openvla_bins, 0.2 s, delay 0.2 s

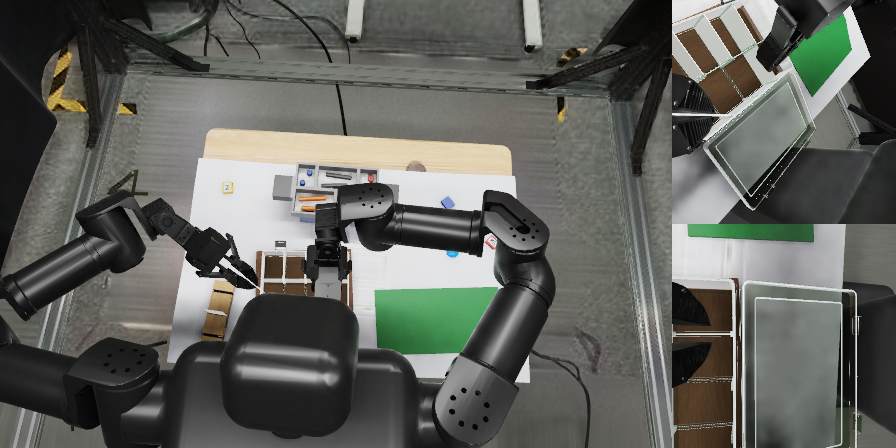R -20 146 1193, -1 58 81, -100 -1 -1, 13. L -180 121 1138, 62 58 52, -60 78 -15, 0. Camera 1252, 1 -32 -95

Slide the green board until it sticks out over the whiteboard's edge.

146 126 130 143 127 127 73 138 132 130 147 112 147 0
